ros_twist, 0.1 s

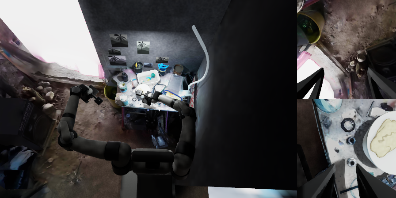R 509 58 75, 21 41 -89, 95 -31 8, 35. L 439 441 229, 11 18 -98, -82 57 1, 70. Camera -102 31 1292, 46 -1 -89, 3 -100 2

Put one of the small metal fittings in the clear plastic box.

right_twist: {linear: {x: 0.002, y: -0.039, z: -0.009}, angular: {x: 0.21, y: -0.42, z: 0.15}}
right_gripper: {position: 0.034}
left_twist: {linear: {x: 0.000, y: 0.000, z: 0.000}, angular: {x: 0.00, y: 0.00, z: 0.00}}
left_gripper: {position: 0.070}
